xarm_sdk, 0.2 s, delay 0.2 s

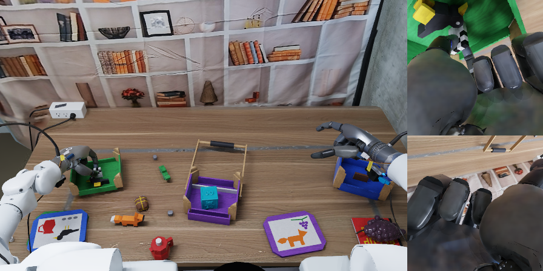R 494 -298 272, 26 64 -72, -92 38 1, 95, tips -75 -110 230, -76 -227 227, -28 -136 138, -7 -141 132, 7 -152 120. L 629 406 52, 11 -23 -97, 96 29 4, 6, tips -57 159 216, -59 175 217, -32 148 126, -15 158 120, 5 162 111. Camera -182 47 963, 73 -2 -68, -4 -100 -1
right.set_servo_cartesian([493.5, -298.3, 272.4, 179.0, 43.7, -113.3])
right.set_gripper_position(850)
right.move_thumb(-74.7, -110.4, 229.6)
right.move_index(-76.4, -226.6, 226.8)
right.move_middle(-28.2, -136.2, 137.6)
right.move_ring(-6.8, -140.8, 132.4)
right.move_little(6.8, -152.2, 120.4)
left.set_servo_cartesian([629.0, 406.2, 52.0, 177.7, 14.7, 106.3])
left.set_gripper_position(53)
left.move_thumb(-57.4, 159.2, 215.8)
left.move_index(-59.1, 174.6, 216.5)
left.move_middle(-31.6, 148.0, 125.5)
left.move_ring(-15.5, 157.7, 120.2)
left.move_little(4.6, 161.9, 111.2)

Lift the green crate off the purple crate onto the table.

right.set_servo_cartesian([493.6, -298.3, 272.5, 179.0, 43.7, -113.3])
left.set_servo_cartesian([632.2, 405.8, 50.4, 177.2, 14.8, 106.2])
left.set_gripper_position(0)
left.move_thumb(-57.2, 159.1, 215.7)
left.move_index(-59.0, 174.4, 216.4)
